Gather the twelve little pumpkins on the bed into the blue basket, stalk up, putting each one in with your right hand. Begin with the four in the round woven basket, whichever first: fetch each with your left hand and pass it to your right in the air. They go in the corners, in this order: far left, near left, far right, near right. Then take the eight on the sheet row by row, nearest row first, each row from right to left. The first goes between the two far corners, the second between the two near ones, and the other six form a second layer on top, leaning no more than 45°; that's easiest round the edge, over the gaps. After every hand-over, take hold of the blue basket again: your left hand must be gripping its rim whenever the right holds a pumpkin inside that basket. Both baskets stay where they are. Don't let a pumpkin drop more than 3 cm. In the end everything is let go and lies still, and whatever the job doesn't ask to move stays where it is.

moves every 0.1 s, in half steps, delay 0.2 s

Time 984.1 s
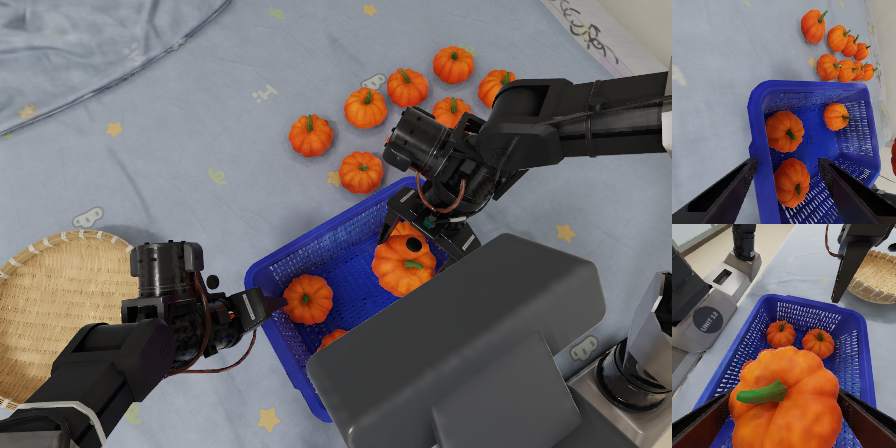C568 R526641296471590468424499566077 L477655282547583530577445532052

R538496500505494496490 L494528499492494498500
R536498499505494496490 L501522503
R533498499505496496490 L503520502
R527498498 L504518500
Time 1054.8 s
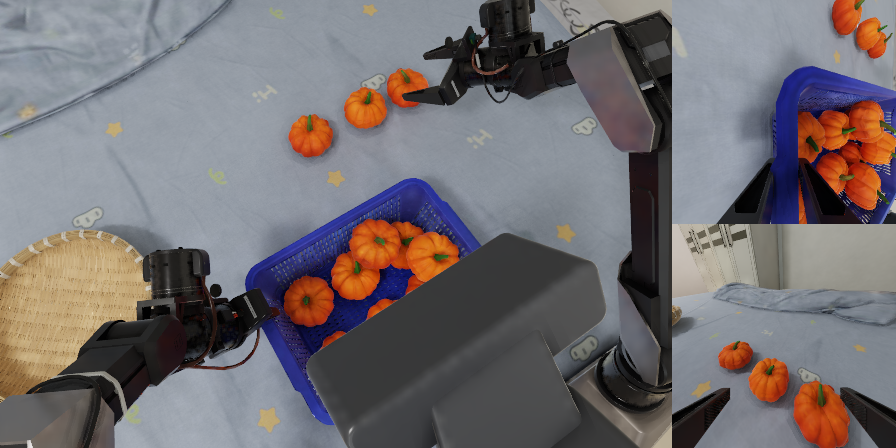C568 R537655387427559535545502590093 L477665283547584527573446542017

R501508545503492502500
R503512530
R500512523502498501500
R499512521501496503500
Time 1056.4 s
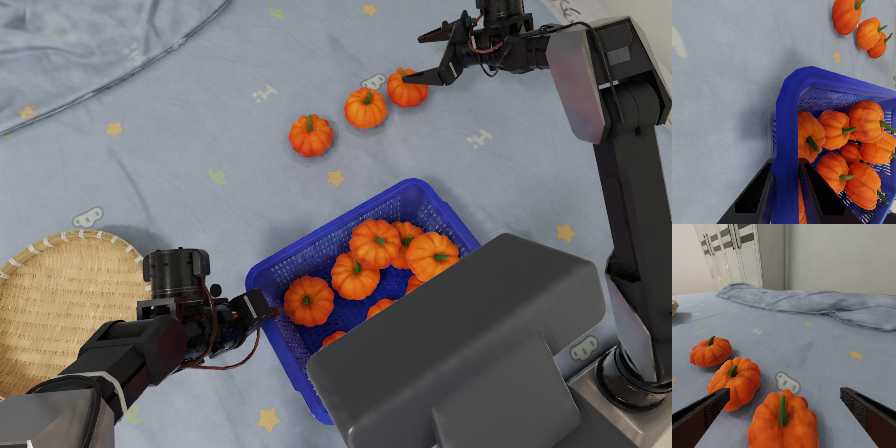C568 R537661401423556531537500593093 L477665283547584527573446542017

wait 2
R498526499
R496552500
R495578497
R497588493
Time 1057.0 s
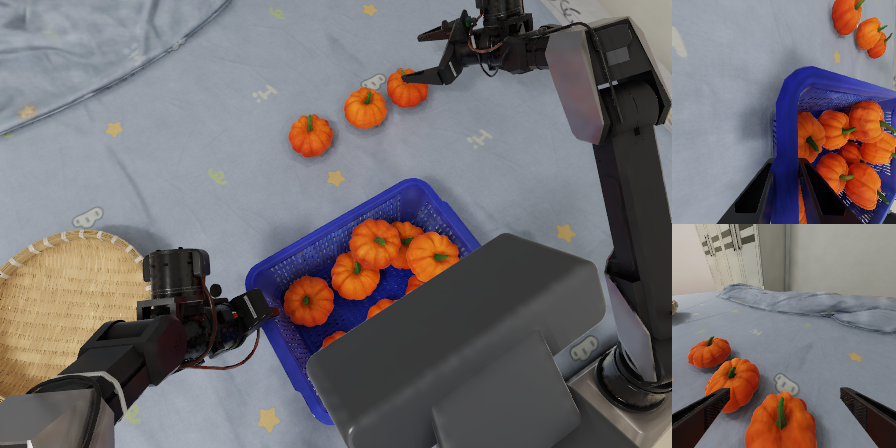C568 R537663402422555532536498593093 L477665283547584527573446542017

R495576492
R495562492
R497544493
R498532496
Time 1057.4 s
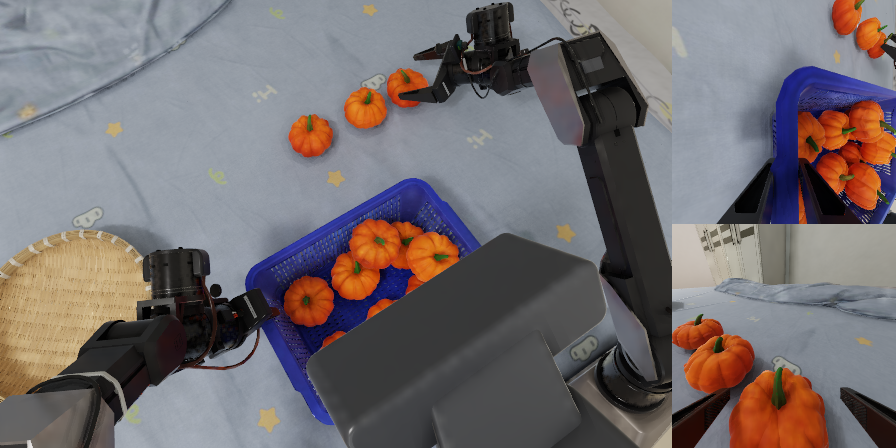C568 R537675402423555531536498593093 L477665283547584527573446542017

R498518496
R497508498
R497502498499498502460
R495500497499498502460
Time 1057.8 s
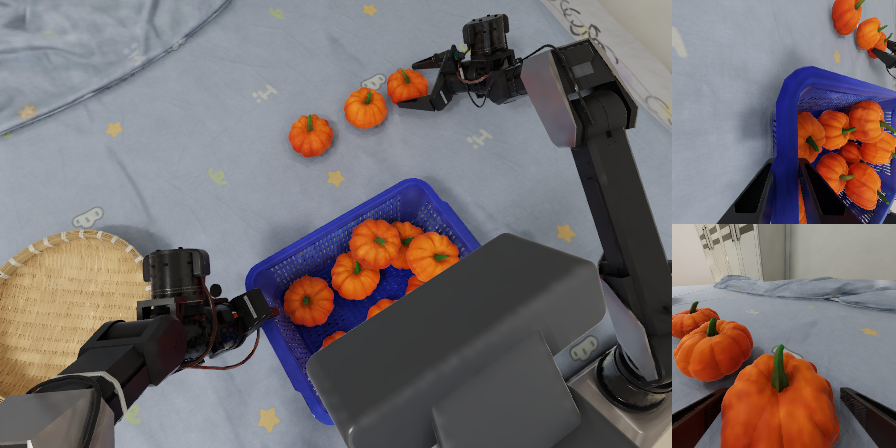C568 R537680401423556531536499593093 L477665283547584527573446542017

R496502500498500499460
R497502501500500500460
R496500500500500500460
R497502498500500500460
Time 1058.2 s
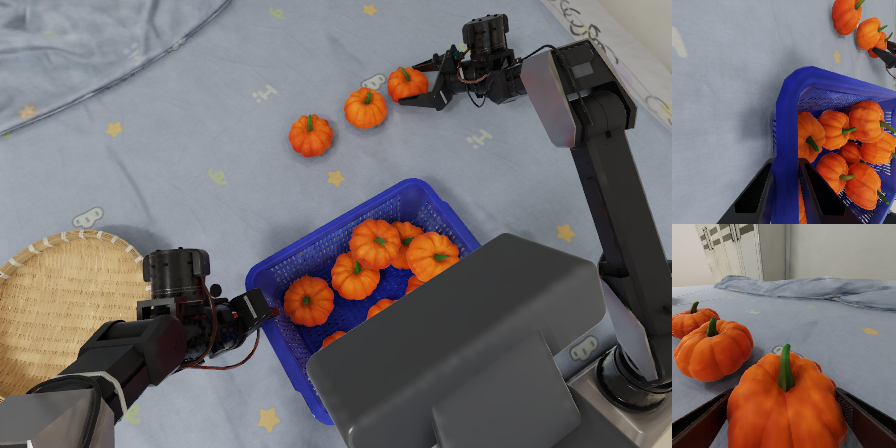C568 R537680401423556530536500593077 L477665283547584527573446542017

R497484498
R497466498
R497438498
R497418501
R494410501
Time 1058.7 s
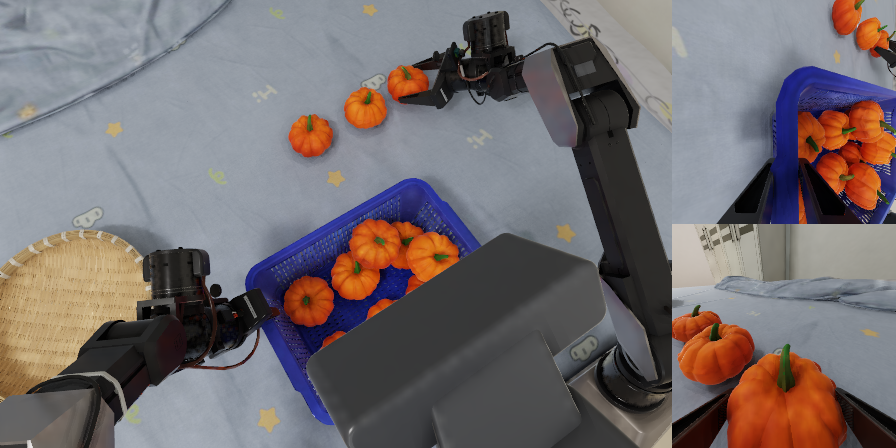C568 R537678401423556530536500593077 L477665283547584527573446542017

R496408502
R498438503
R500468504
R499492502
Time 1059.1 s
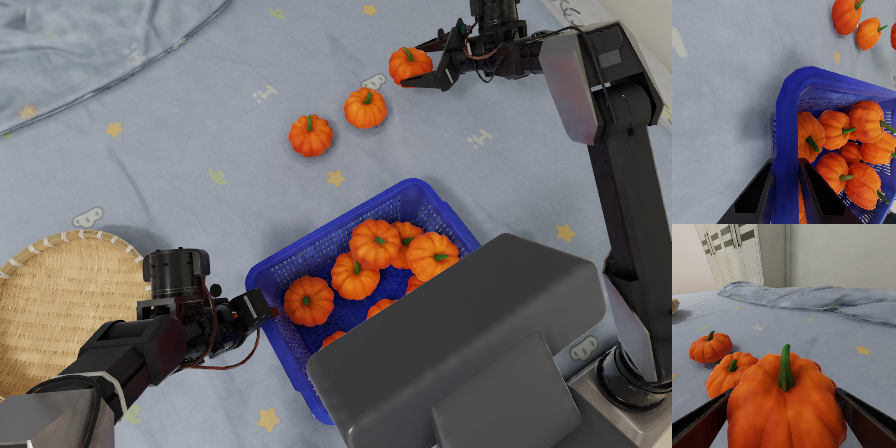C568 R536664401423556529536501593077 L477665283547584527573446542017

hold
hold
hold
R491498476
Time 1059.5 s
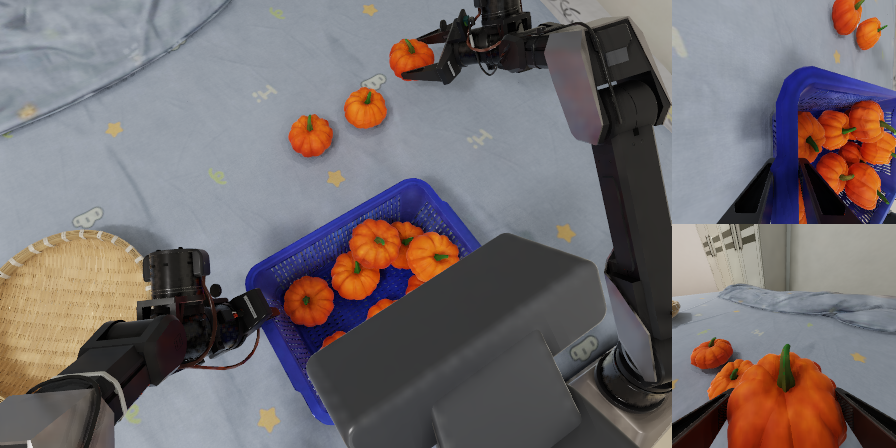C568 R536661401422555530536500593077 L477665283547584527573446542017

R484494450500498500490
R476486431498494499490
R468476426500492500490
R468474426502494501490
R471478426502494501490
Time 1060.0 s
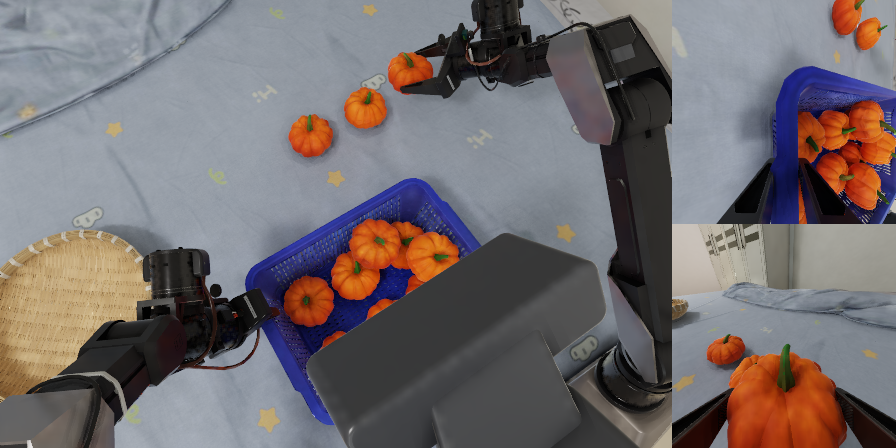C568 R534661392422556528534501594077 L477665283547584527573446542017

R471480426501494503490
R471482426500494500490
R471482426500494500490
R471480426502492501490
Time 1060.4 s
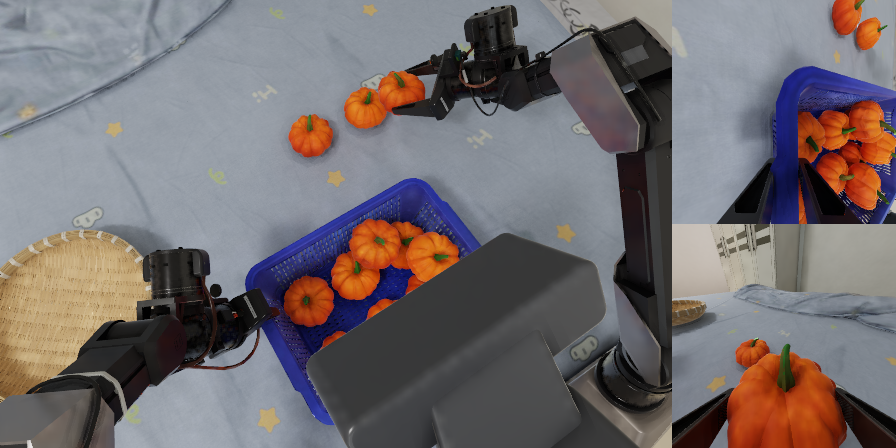C568 R529658377421556525530500595077 L477665283547584527573446542017

R473480425502492501490
R473482425499494502490
R473482425499494502490
R473482425502492501490
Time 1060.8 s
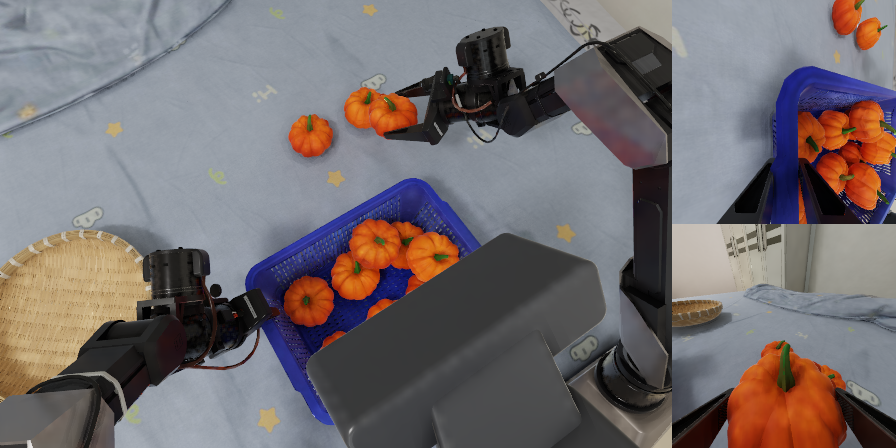C568 R524656365420556522527500596077 L477665283547584527573446542017

R473482425502492501490
R472482424499492502490
R472482424499492502490
R473482425502492501490
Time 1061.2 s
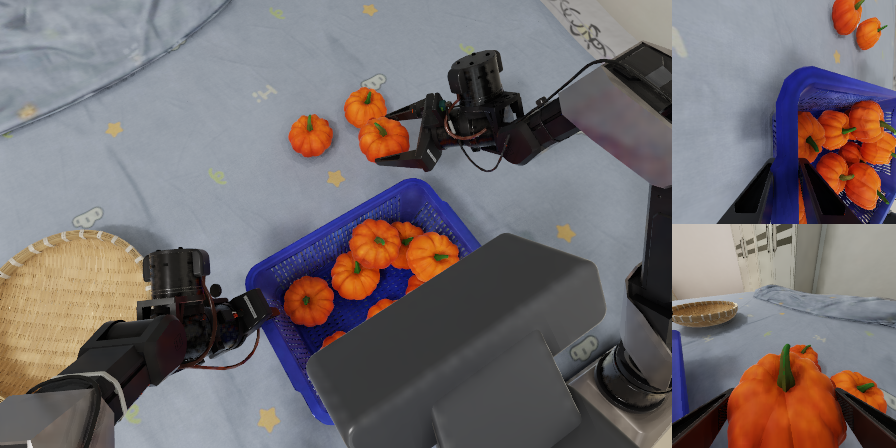C568 R519654351419556519522500597077 L477665283547584527573446542017

R473482425502492501490
R473484425499492502490
R473484425499492502490
R476484424499492502490
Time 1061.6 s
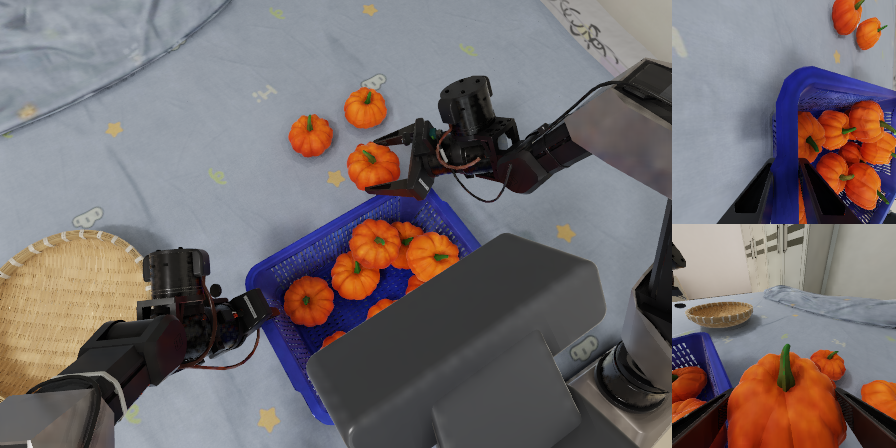C568 R514652338419556515518500598077 L477665283547584527573446542017

R474482423499492502490
R474484423500492500490
R474484423501492503490
R474484423501492503490
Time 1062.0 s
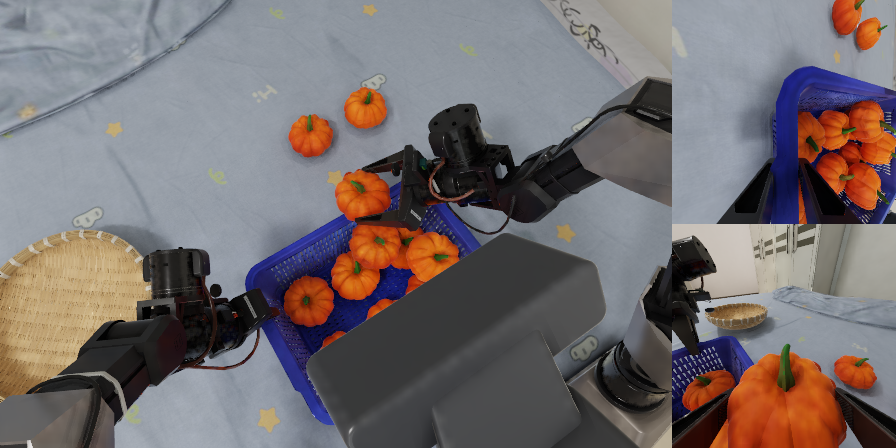C568 R509650322418557511513500599077 L477665283547584527573446542017

R476486424499492502490
R474484423499492502490
R476486424499492502490
R475488422499490502490
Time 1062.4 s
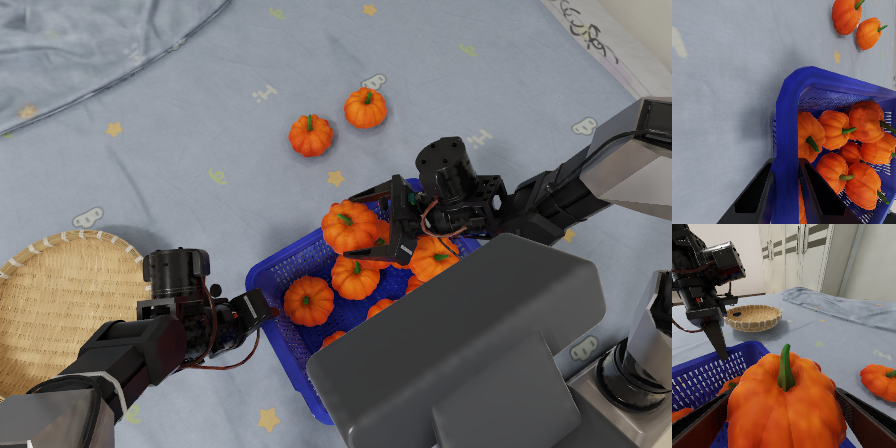C568 R505648310418556508509500600077 L477665283547584527573446542017

R476496424500492500490
R474500423499492502490
R477512423497492501490
R479522424498492499490
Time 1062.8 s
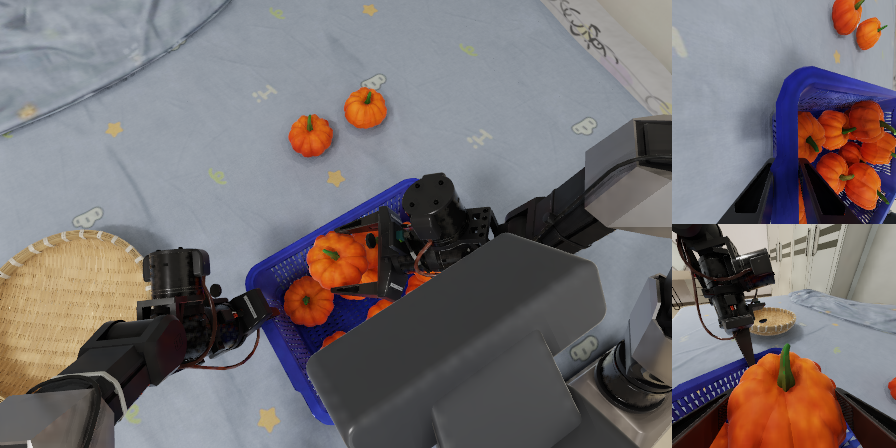C568 R499645295417555504505499600077 L477665283547584527573446542017

R480538429499492497490
R481550435499492497490
R490562452498494496490
R496562465498494496490
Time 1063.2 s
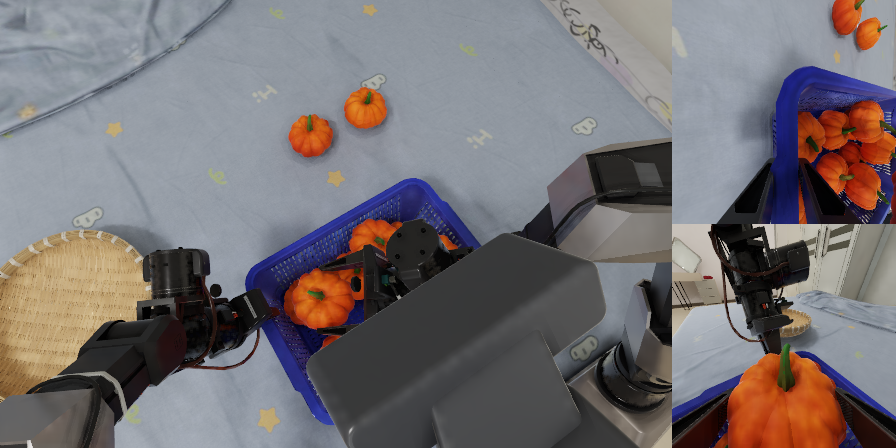C568 R495649284416554501501499600077 L477665283547584527573446542017

R500556477
R501536484
R503530488
R502524492
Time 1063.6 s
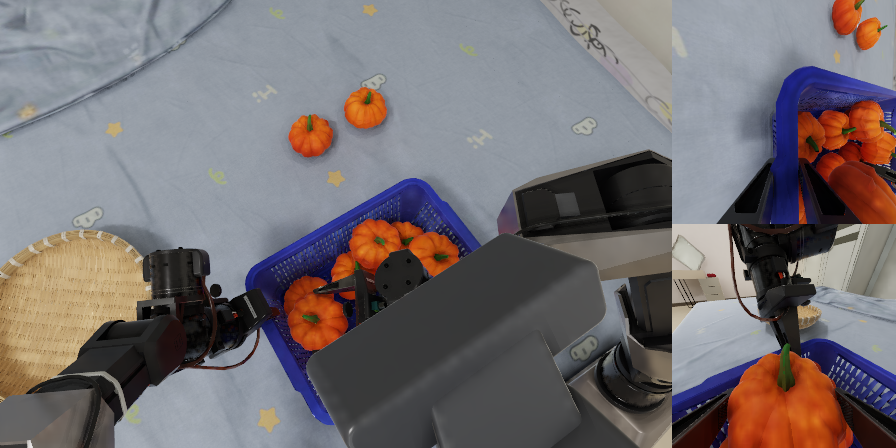C568 R493658279417555499499500600077 L477665283547584527573446542017

R503526495
R503526495
R502522497
R504520498
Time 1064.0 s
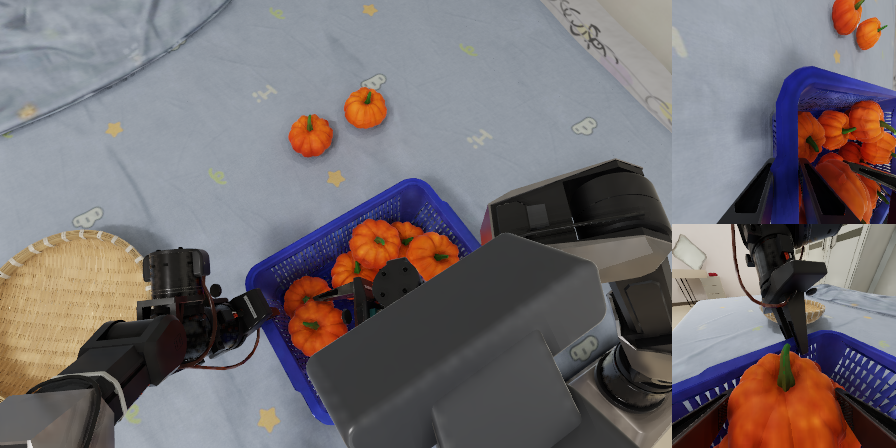C568 R493662277416555498498500600077 L477665283547584527573446542017

R504520498
R504518498
R504514498501498498514
R503506499501498498511
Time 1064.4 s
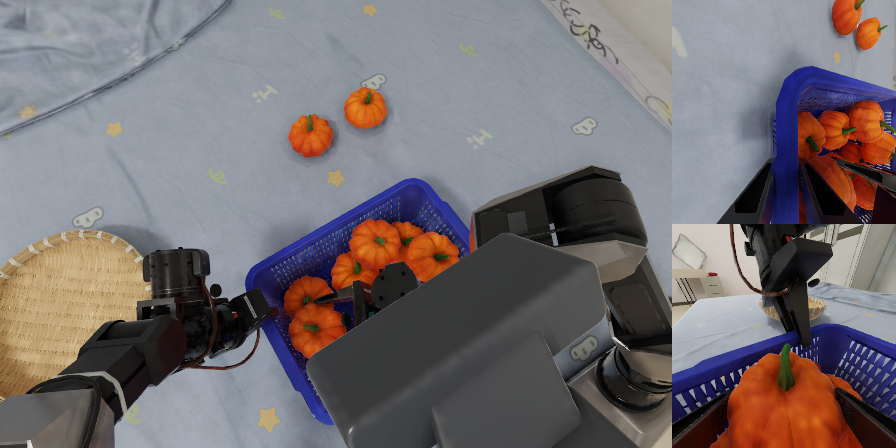C568 R493665277416555498498501600077 L477665283547584527573446542017

R502502501500500500508
hold
hold
hold
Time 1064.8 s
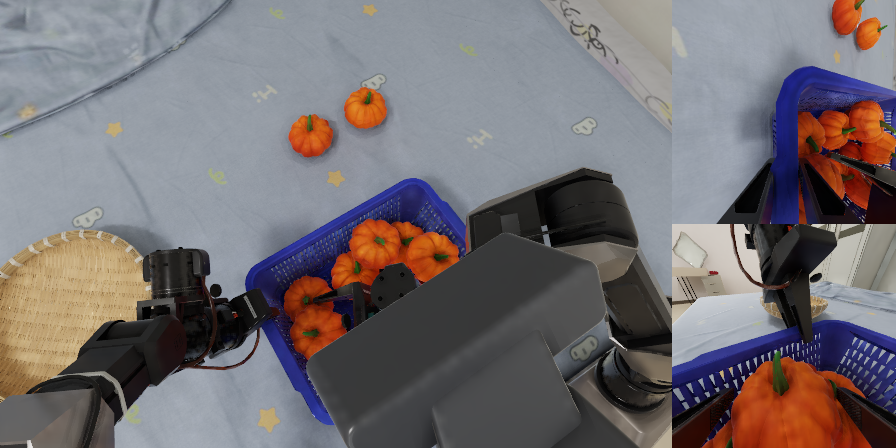C568 R493666277417555498498500600087 L477665283547584527573446542017

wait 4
R501478498
R500456500
R501440522499506502500
R501436545500514504500
R505454564500520504500
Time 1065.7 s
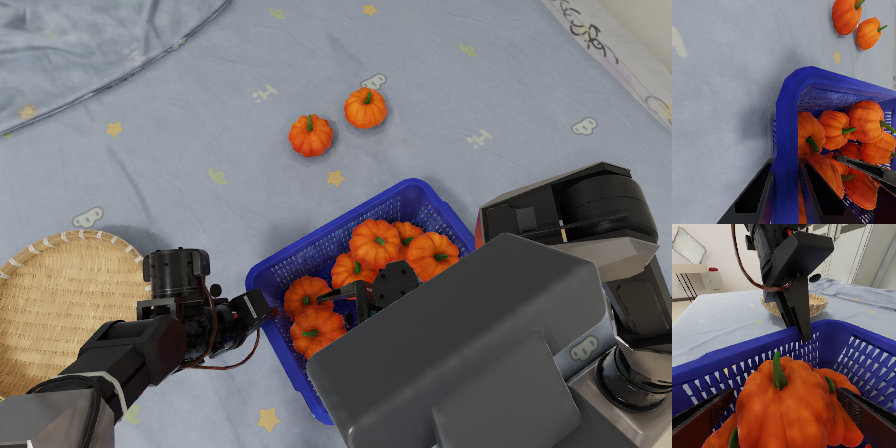C568 R494664278418557498498500600087 L477665283547584527573446542017

R508468575501524503500
R511482577502528501500
R511486577499528502500
R512490576499528502508
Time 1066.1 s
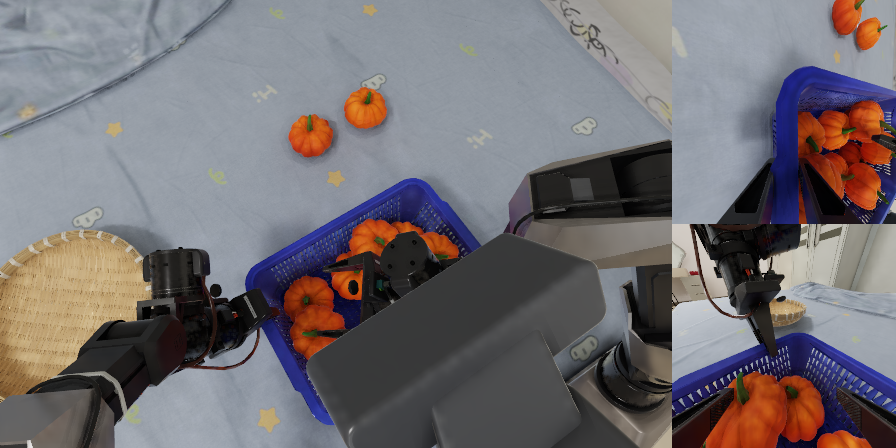C568 R496657291419557510513501599087 L477665283547584527573446542017

R513490578500528500508
R512492576500528500500
R513492578500530500500
R512494576500532500500
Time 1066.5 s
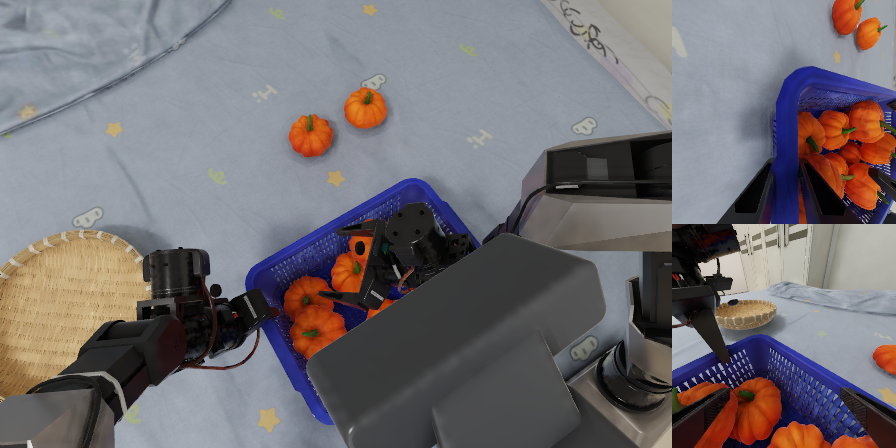C568 R499657303422558523529502596093 L477665283547584527573446542017

R512494576500532500500
R512494576500530500500
R514496577498532499500
R512496576498532499500
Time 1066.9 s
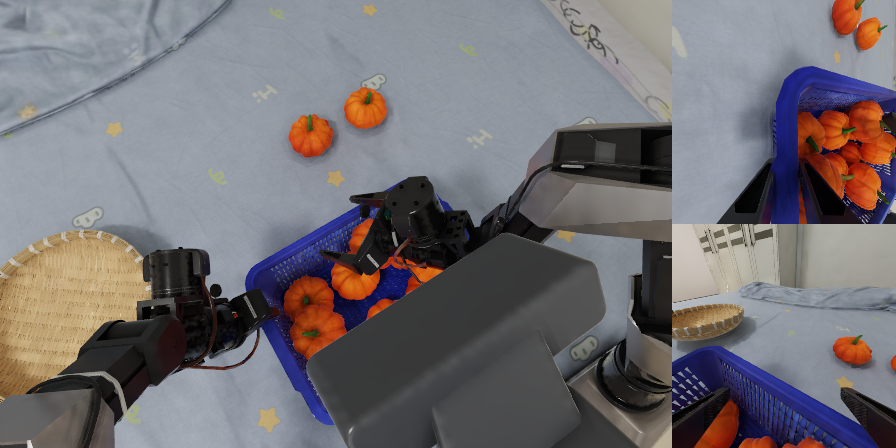C568 R502656318429559539549502587093 L477665283547584527573446542017

R512494576500532500500
R512496576501532498500
R513500574499532497500
R513498574498530499500
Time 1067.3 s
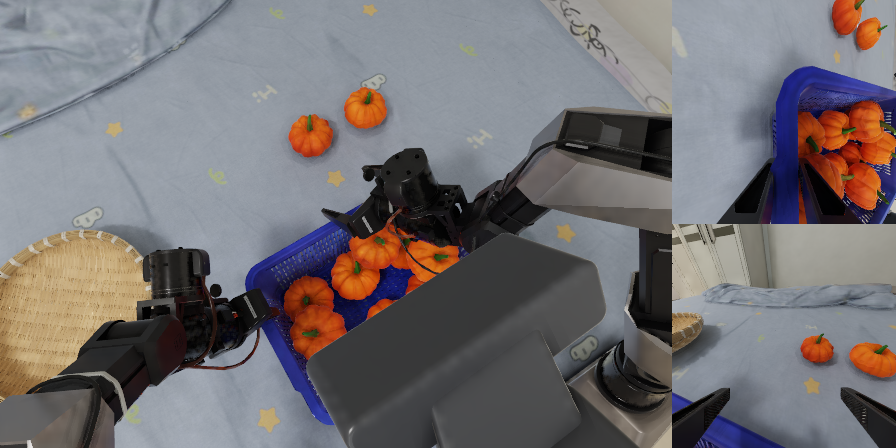C568 R505656333440560553568503574093 L477665283547584527573446542017

R512498576498530499500
R512498576501532498500
R512498576501532498500
R513502574498530499500
